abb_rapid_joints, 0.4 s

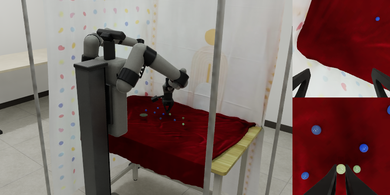R joints -51 24 -68 -83 -31 5 -71, 466 -30 42, 0 2 -100, 71 70 2, 12. L joints -87 31 -85 -58 32 49 -63, 532 258 228, 1 1 -100, -82 -57 -1, 89. Camera -1074 -1114 825, 73 60 -34, 64 -77 0
T_ROB_R: MoveAbsJ [-51.4,23.9,-68.2,-83.3,-30.9,5.3,-71.4], vmax, fine, tool0;
T_ROB_R: g_MoveTo 12.2;
T_ROB_L: MoveAbsJ [-87.1,30.8,-84.7,-58.3,31.7,48.8,-63.4], vmax, fine, tool0;
T_ROB_L: g_MoveTo 89.1;

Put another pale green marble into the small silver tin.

T_ROB_R: MoveAbsJ [-54.2,24.8,-77.5,-101.0,-29.3,25.3,-73.0], vmax, fine, tool0;
T_ROB_R: g_MoveTo 9.2;
